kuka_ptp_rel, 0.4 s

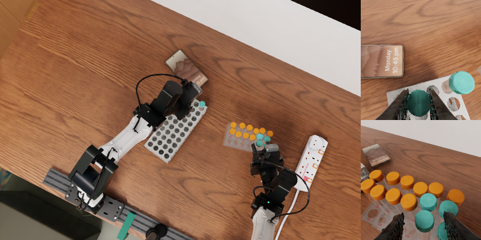R joints -4 93 38 26 -35 -17, 415 -182 137, 76 52 -40, 56 -83 -1, 38. L joints -15 105 68 -9 12 5, 464 99 131, 62 -35 -71, -43 -90 7, 21. Camera 159 -11 1470, 16 8 -98, 44 -90 0

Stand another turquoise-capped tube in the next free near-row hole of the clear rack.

R: PTP_REL {A1 0.21, A2 -8.48, A3 5.22, A4 -15.42, A5 -1.83, A6 -1.30}
R: GRIP(38.3)
L: PTP_REL {A1 0.37, A2 -3.06, A3 9.81, A4 -12.77, A5 0.08, A6 0.20}
L: GRIP(15.8)
